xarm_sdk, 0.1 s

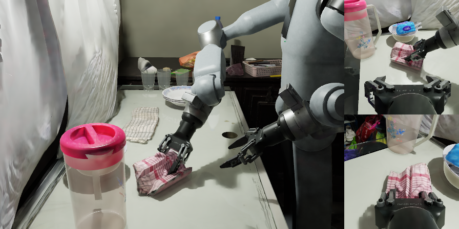R 467 280 29, 46 55 -69, 83 -55 11, 48. L 292 337 123, 77 -22 -60, -26 -96 1, 102. Camera 359 1105 553, 8 -92 -38, -100 -9 0
right.set_servo_cartesian([466.7, 279.9, 29.0, 171.1, -45.4, 62.5])
right.set_gripper_position(403)
left.set_servo_cartesian([292.4, 336.6, 123.3, 178.7, -53.2, -14.2])
left.set_gripper_position(850)

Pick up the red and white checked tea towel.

right.set_servo_cartesian([461.2, 272.5, 20.6, 162.0, -42.8, 68.9])
right.set_gripper_position(51)
